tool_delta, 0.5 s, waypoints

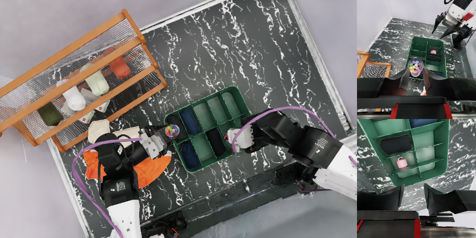R 239 741 1, -45 89 12, -18 -21 96, 56. L -26 673 -15, 81 25 53, 55 -4 -83, 38. Camera 898, 0 100 4, 100 0 0

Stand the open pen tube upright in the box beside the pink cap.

R420544442485510560501 L525552574508510505462
